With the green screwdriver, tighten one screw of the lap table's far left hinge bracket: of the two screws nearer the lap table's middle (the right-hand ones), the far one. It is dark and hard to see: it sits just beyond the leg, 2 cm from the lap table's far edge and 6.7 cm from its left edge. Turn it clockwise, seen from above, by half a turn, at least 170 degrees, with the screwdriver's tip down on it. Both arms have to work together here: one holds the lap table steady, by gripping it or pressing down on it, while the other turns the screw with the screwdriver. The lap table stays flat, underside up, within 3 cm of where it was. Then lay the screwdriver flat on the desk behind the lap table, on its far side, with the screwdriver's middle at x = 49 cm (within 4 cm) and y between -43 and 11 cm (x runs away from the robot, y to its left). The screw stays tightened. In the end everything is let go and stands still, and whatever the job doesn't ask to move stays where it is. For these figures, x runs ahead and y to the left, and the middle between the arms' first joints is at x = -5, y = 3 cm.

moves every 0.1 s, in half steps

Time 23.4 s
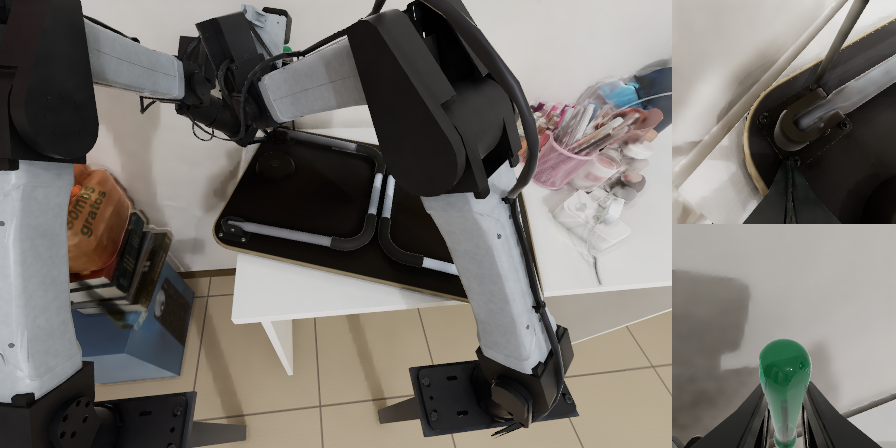C554 R487572398527522594596497473022 L474610392556572542568490427000

R511520493495526493490 L494528485489498504500
R508518496495518496490 L494528485490498502500
R503514497497512497490 L494528485490498502500
R504500498500508500490 L496528486489498504500
R505486497505506504490 L496528486489498504500
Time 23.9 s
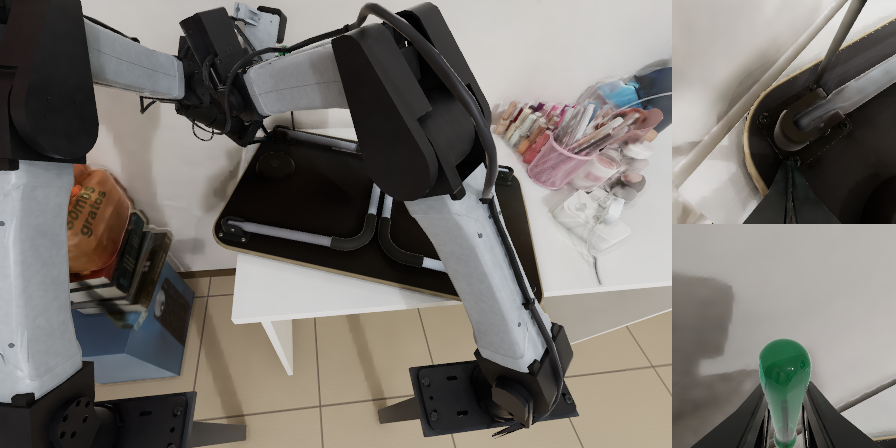C554 R487572399533522592594496467022 L474610392556572542568490427000

R507476495506506505490 L494528485490498502500
R507464495506506508490 L493528486490498502500
R508452494508506509490 L493528486490498502500
R508442494509504510490 L496528486490498502500
R508440494511504509490 L496528486490498502500
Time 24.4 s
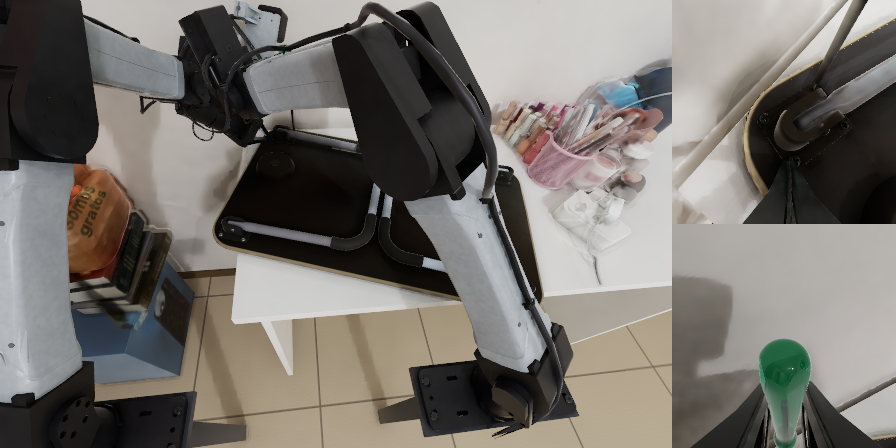C554 R487571399534522592594497466022 L474610392556572542568490427000

R508436494512504510490 L496528486490498502500
R508436494512504510490 L494528485489498504500
R508436494511504509490 L494528485490498502500
R508436494511504509490 L494528485490498502500
R508436494512504510490 L496528486490498502500
R508436494511504509490 L494528485490498502500
R508436494511504509490 L496528486490498502500
R508440494511504509490 L496528486490498502500
R507454495509502508490 L494528485490498502500
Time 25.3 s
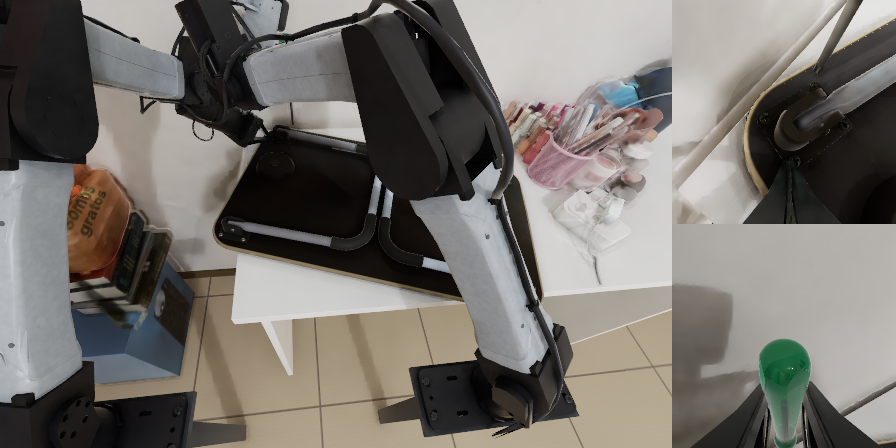C554 R488565398534520592594502465022 L474610392556572542568490427000

R504476495505502504490 L494528485490498502500
L496528486490498502500
R500516500 L496528486489498504500
R499518502 L494528485490498502500
R499518502 L494528485490498502500
R499518502 L494528485489498504500
R499518502 L496528486490498502500
R499518502 L496528486490498502500
R499516502 L494528485490498502500
R499516502 L494528485490498502500
R499516502 L496528486490498502500
R489510507497488497490 L494528485490498502500
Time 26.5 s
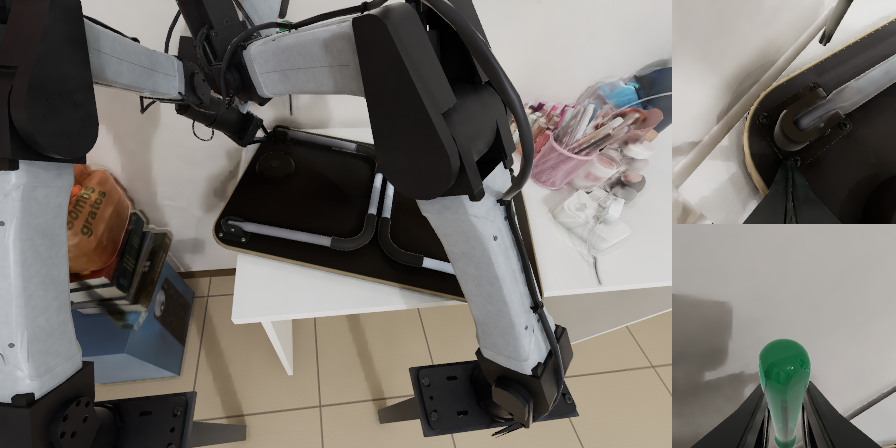C554 R488561398534518592594505465022 L474610392556572542568490427000

R480502512498476499490 L496528486490498502500
R470494514498456499490 L494528485489498504500
R467476514501440498490 L494528485490498502500
R471444513503422500490 L496528486490498502500
R475408511507410504490 L496528486490498502500
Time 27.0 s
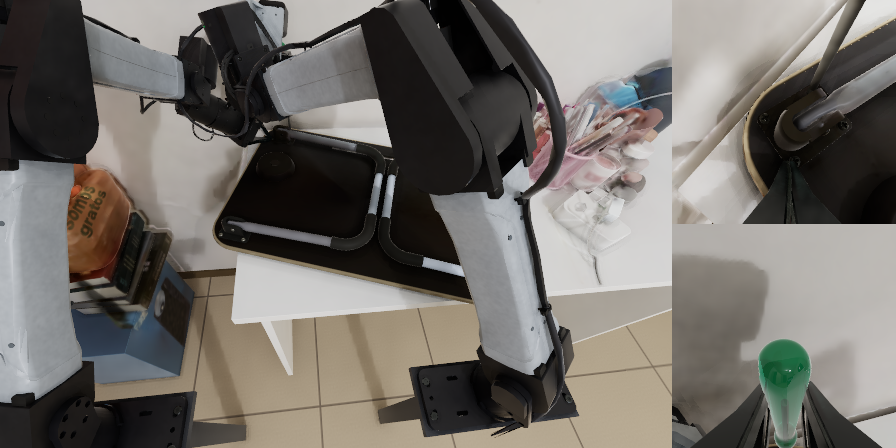C554 R485569399509526596600497492022 L474610392556572542568490427000

R477398502511404506490 L496528486490498502500
R475404495513402506490 L494528485490498502500
R475426487512402505490 L496528486490498502500
R474444478512404505490 L496528486490498502500
R479452469511404506490 L496528486490498502500
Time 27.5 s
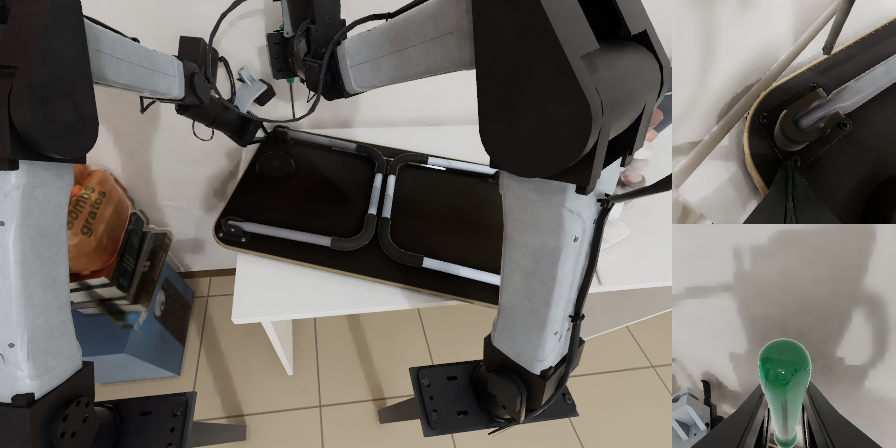C554 R487564401461529587591500541022 L474610392556572542568490427000

R481454463512404507490 L496528486490498502500
R485452459514404509490 L494528485490498502500
R489452454515404510490 L494528485490498502500
R491462454512404510490 L496528486490498502500
R495472459512406510490 L496528486490498502500
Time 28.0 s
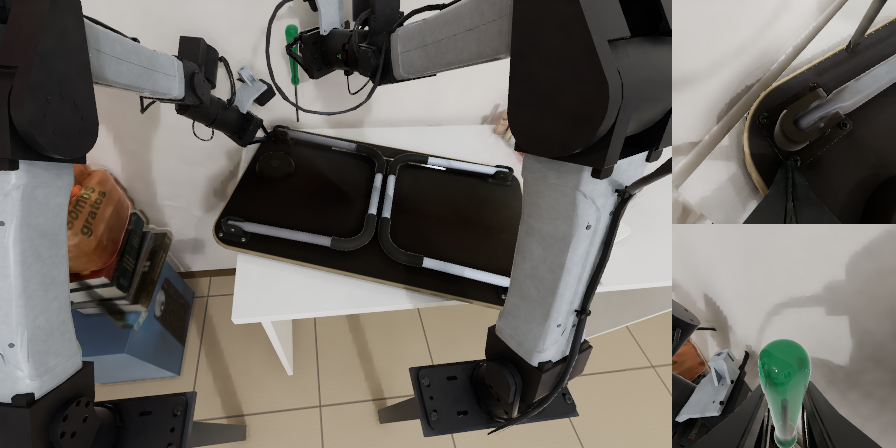C554 R490562399423526559562504579022 L474610392556572542568490427000

R496486473509418508490 L496528486490498502500
R499508479505430504490 L494528485490498502500
R497510485503448503490 L494528485490498502500
R498502490503462503490 L496528486490498502500
R496496492507476504490 L496528486490498502500
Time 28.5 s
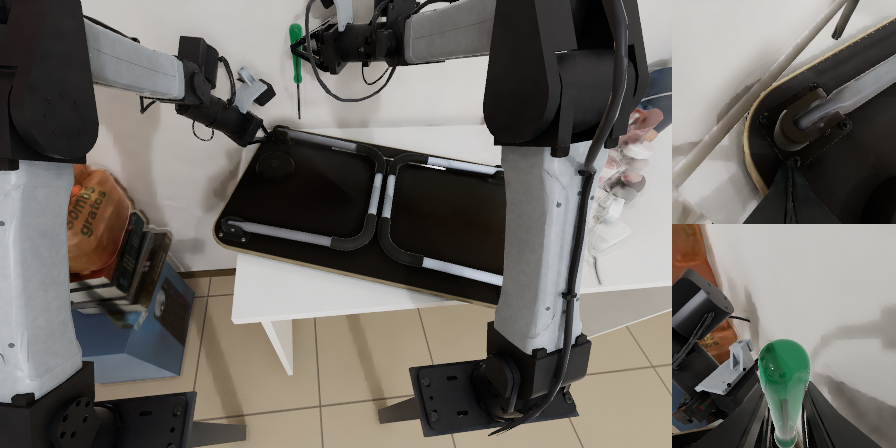C554 R491563401409523533535503594022 L474610392556572542568490427000

R495496496509486505490 L496528486490498502500
R492506494509492505490 L496528486490498502500
R489516494509494505490 L494528485490498502500
R488524490507492504490 L496528486490498502500
R491530490503494503490 L496528486490498502500
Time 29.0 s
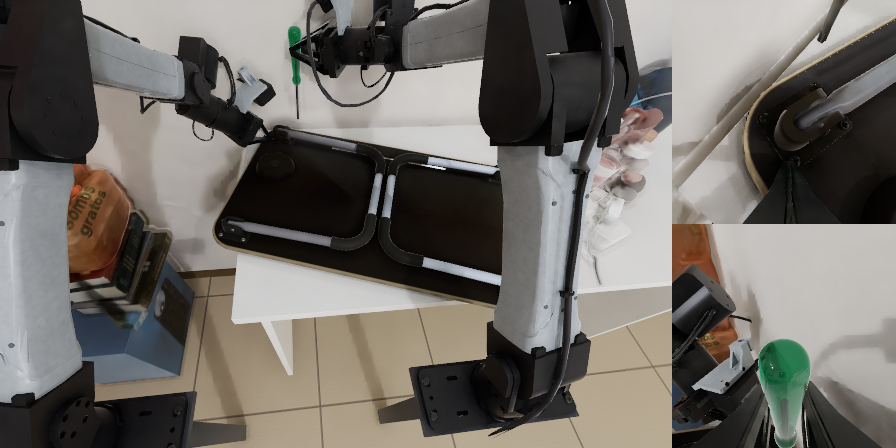C554 R491565401408522533534501594022 L474610392556572542568490427000

R489528488502494501490 L496528486490498502500
R487522487502494501490 L494528485490498502500
R491512490503494503490 L496528486490498502500
R494510492503494503490 L496528486490498502500
R495508493 L494528485490498502500
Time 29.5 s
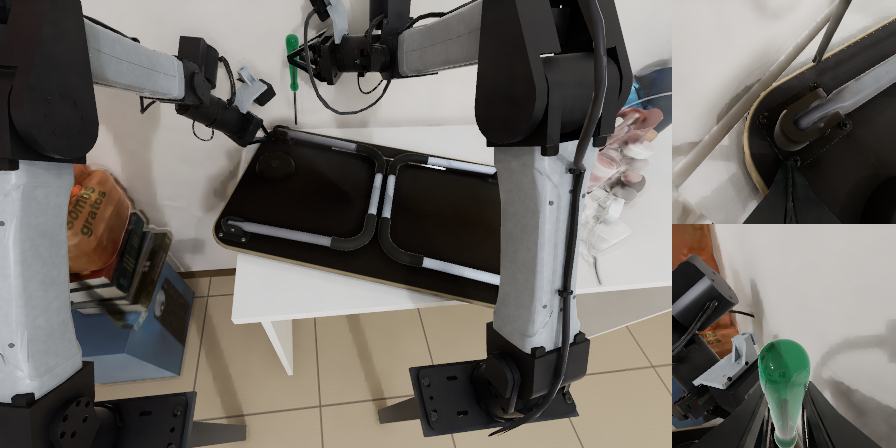C554 R490567400408522533534501594022 L474610392556572542568490427000

R497508495 L494528485489498504500
R497508495 L494528485490498502500
R497508495 L496528486490498502500
R498506493 L496528486490498502500
R496504492 L496528486490498502500
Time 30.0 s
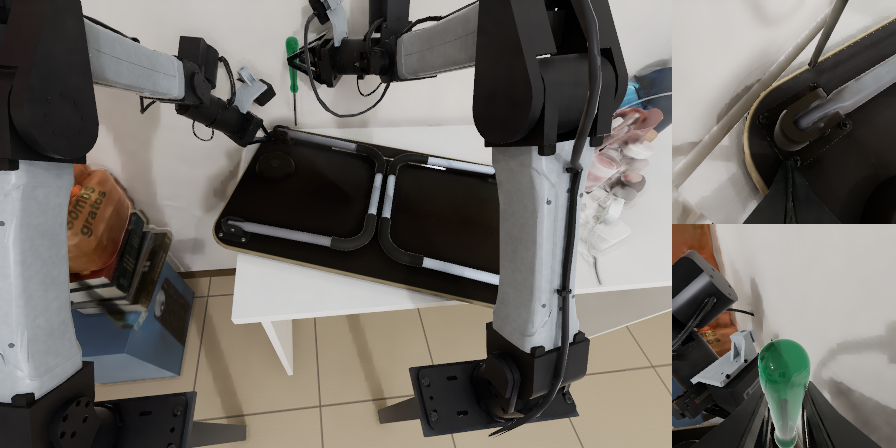C554 R489568399408521532533501594022 L474610392556572542568490427000

R498500493 L496528486490498502500
R498498496 L494528485490498502500
L496528486490498502500
L496528486490498502500
L494528485490498502500
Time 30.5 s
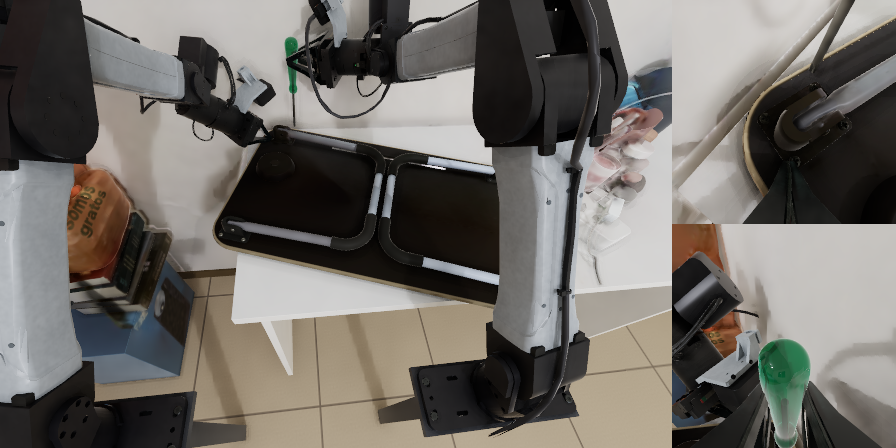C554 R489568399407520531531500595022 L474610392556572542568490427000

L494528485490498502500
R500500497 L494528485489498504500
R498500493 L496528486490498502500
R496500492 L496528486490498502500
R496494492 L494528485490498502500
R495486496 L496528486490498502500
R497482497 L496528486490498502500
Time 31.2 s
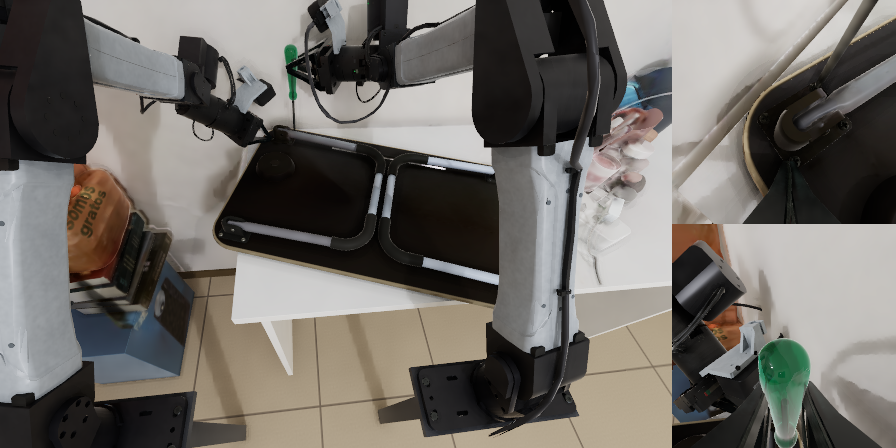C554 R489571398407522530531502595022 L474610392556572542568490427000

R498480499 L496528486490498502500
R500480500 L496528486490498502500
R498480499 L494528485490498502500
R500480500 L496528486490498502500
R500480500 L496528486490498502500
R502482501 L496528486490498502500
R502482501 L494528485490498502500
R502482501 L496528486490498502500
R502484501 L494528485489498504500
R500486500 L496528486490498502500
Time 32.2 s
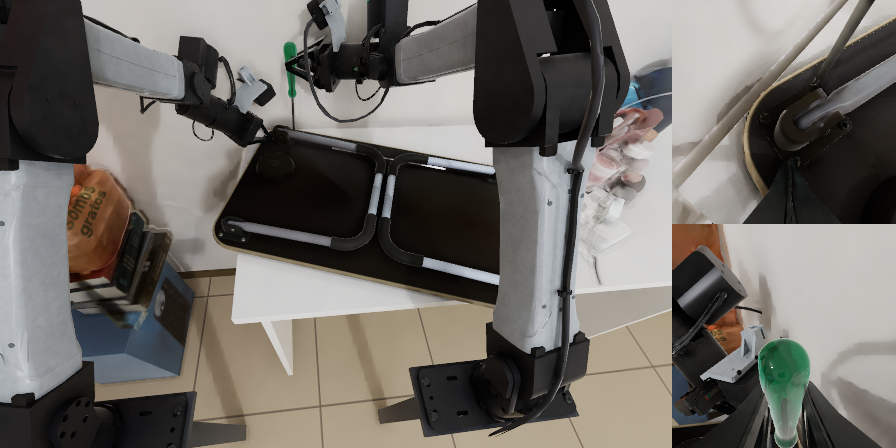C554 R489569398407521530531501595022 L474610392556572542568490427000

R500492500 L494528485490498502500
L496528486490498502500
L496528486490498502500
L494528485490498502500
L494528485490498502500
R499508502498498499490 L494528485490498502500
R499512502496498499490 L494528485490498502500
R499518502 L496528486490498502500
R499524502494498498490 L496528486490498502500
R499522502494498498490 L496528486490498502500
R499528502494498498490 L496528486490498502500
R499532504493498496490 L494528485489498504500
R499532502493498496490 L494528485490498502500
R499532504493500496490 L496528486490498502500
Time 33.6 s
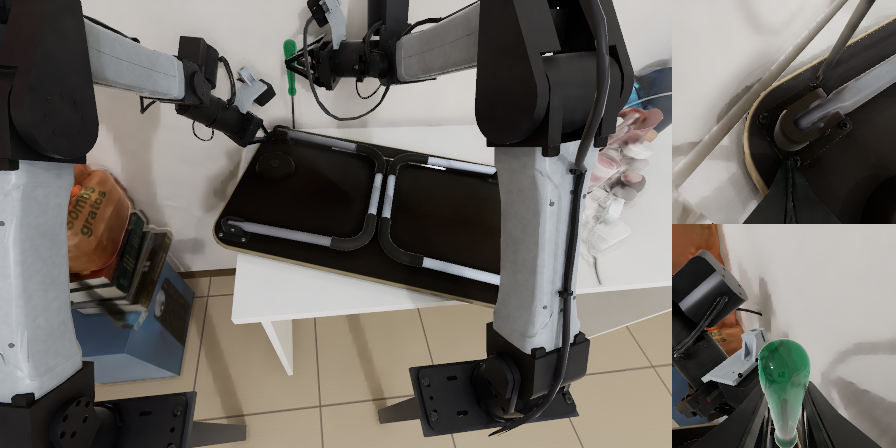C554 R489568397407521531531501595022 L474610392556572542568490427000

R499530504494500498490 L496528486490498502500
R499530504494498498490 L494528485490498502500
R499530504494498498490 L496528486490498502500
R499530504494498498490 L496528486490498502500
R499528504494498498490 L496528486490498502500
R497526503 L494528485490498502500
R499518502 L496528486490498502500
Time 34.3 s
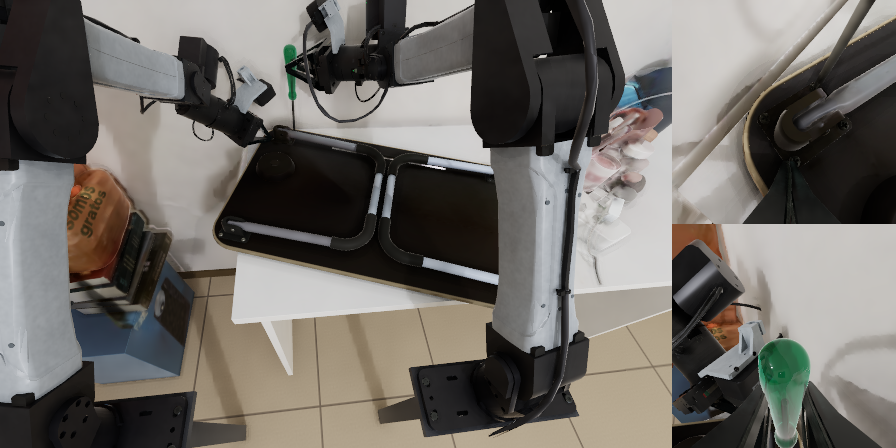C554 R488571398407522530531503595022 L474610392556572542568490427000

R500508500 L496528486490498502500
R501508498 L496528486490498502500
R501508498 L496528486490498502500
R501508498 L496528486490498502500
R501508498 L496528486490498502500
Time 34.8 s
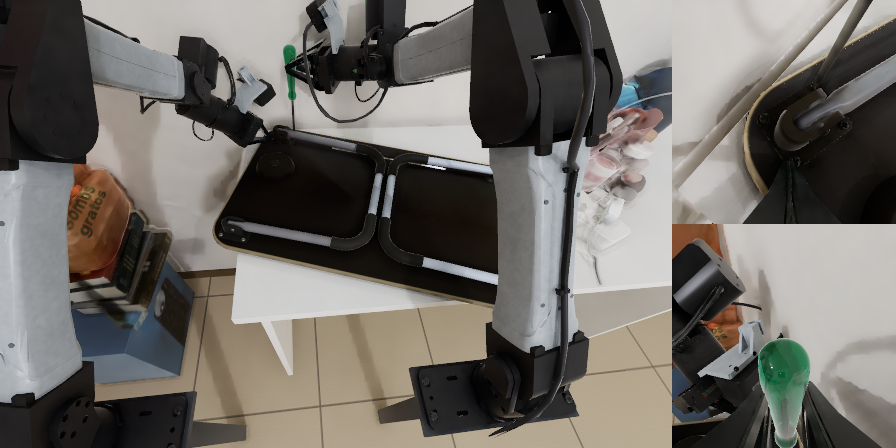C554 R488571398407522529531502595022 L474610392556572542568490427000

R501508498 L496528486490498502500
R501506498 L496528486490498502500
R501506498 L494528485489498504500
R501506498 L496528486490498502500
R501506498 L496528486490498502500
R501506498 L494528485490498502500
R501506498 L496528486490498502500
R501510498 L496528486490498502500
R501512498496502499490 L496528486490498502500
R501516498 L496528486490498502500
R501520498493502499490 L496528486490498502500
R505518504494510498490 L496528486490498502500
R507516511496516499490 L496528486490498502500
R508514515496526499490 L496528486490498502500
R509508518496534499490 L496528486490498502500
R512508517497546497490 L494528485490498502500
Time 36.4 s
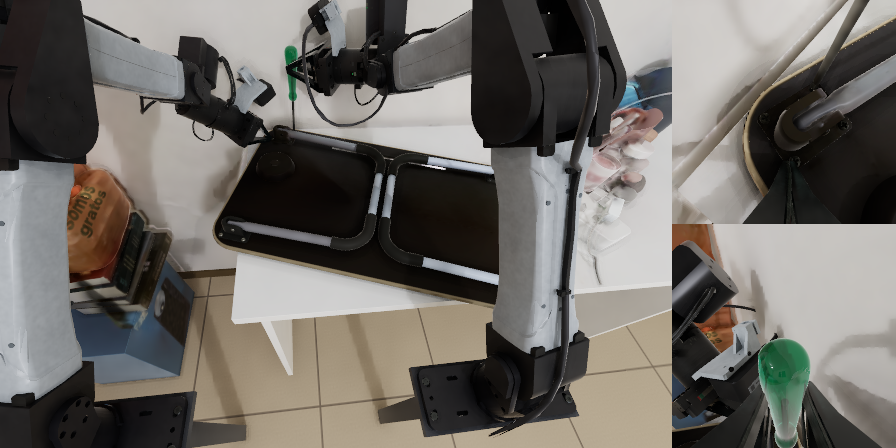C554 R489572399409521535537504593022 L474610392556572542568490427000

R513508519498554496490 L496528486490498502500
R516508518499562494490 L496528486490498502500
R520508519497566495490 L496528486490498502500
R523510519497568495490 L496528486490498502500
R526512516497570495490 L496528486490498502500
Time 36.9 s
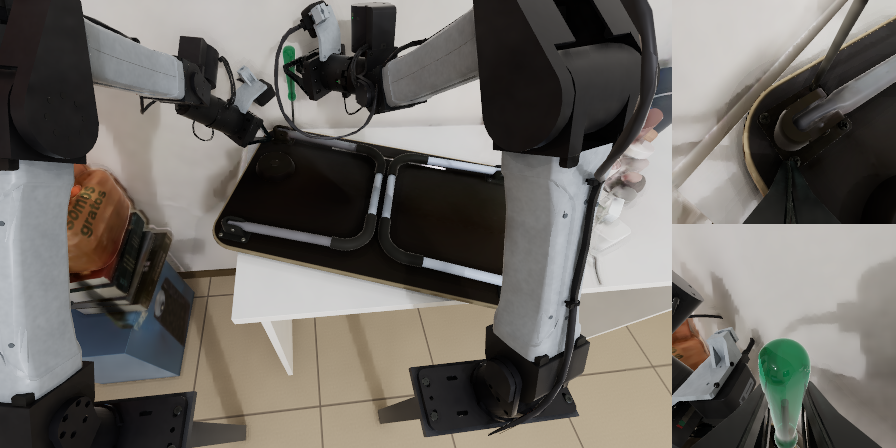C554 R488572399423522560562503579022 L474610392556572542568490427000

R530512514497570495490 L496528486490498502500
R532514511497570495490 L494528485490498502500
R535516508495568493490 L494528485490498502500
R537516505494568495490 L496528486490498502500
R540518502494568495490 L496528486490498502500
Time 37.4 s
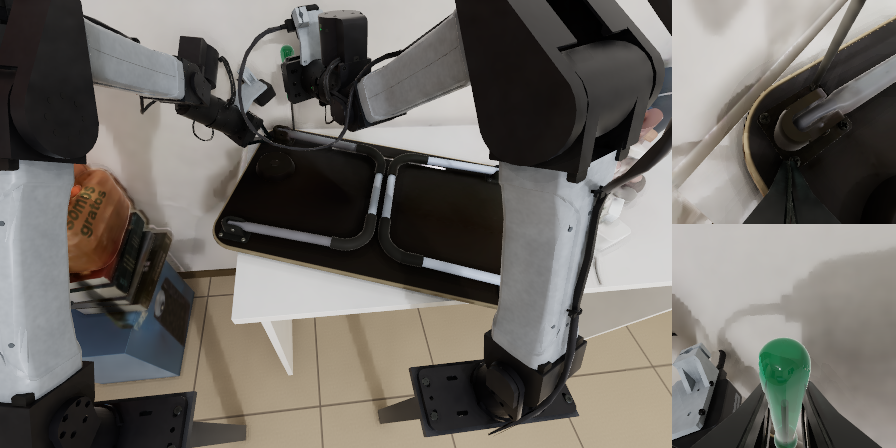C554 R487572399447522582584501554022 L474610392556572542568490427000

R541518500494568495490 L496528486490498502500
R542520496492568494490 L496528486490498502500
R541520495492566494490 L496528486490498502500
R541522495494566492490 L496528486490498502500
R538522495492566491490 L496528486490498502500
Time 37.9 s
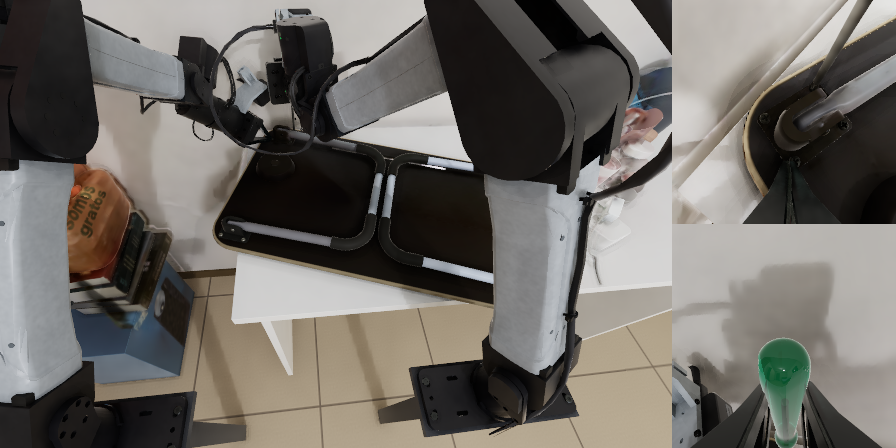C554 R488572398476522595597501524022 L474610392556572542568490427000

R538522495493566489490 L496528486490498502500
R538524492493566489490 L496528486490498502500
R537526489493566489490 L496528486490498502500
R536526488493564489490 L494528485490498502500
R533526488493562489490 L496528486490498502500
